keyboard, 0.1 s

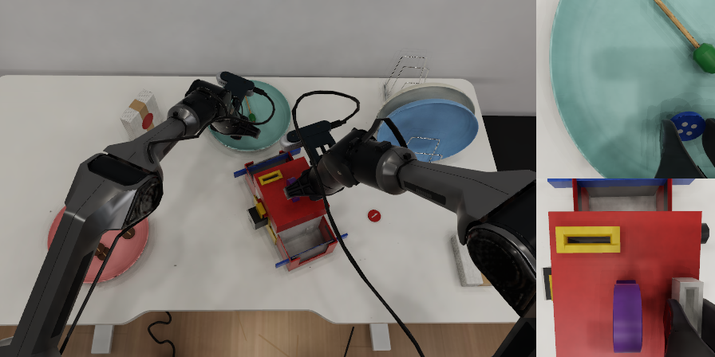R 102 713 339, -9 97 24, 93 0 38, 15. L -59 828 537, 15 94 31, 91 -1 -42, 25. Camera 854, 2 90 44, 100 -2 0

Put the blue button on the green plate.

R> x15 L> x4
